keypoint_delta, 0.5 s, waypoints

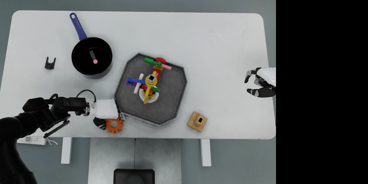R 390 841 233, -70 70 -11, -16 0 99, 22, tips -54 116 196, -56 175 187, -64 128 153, -84 130 144, -104 131 134. L -101 1032 119, 25 76 -60, 92 0 38, 71, tips 39 107 194, 39 198 188, 56 131 159, 76 135 150, 96 137 141. Camera 993, 0 97 24, 100 0 0

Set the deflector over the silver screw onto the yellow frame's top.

R500500500501500496499500505t500501500i500499500 L499463503461501484541501517i500500500
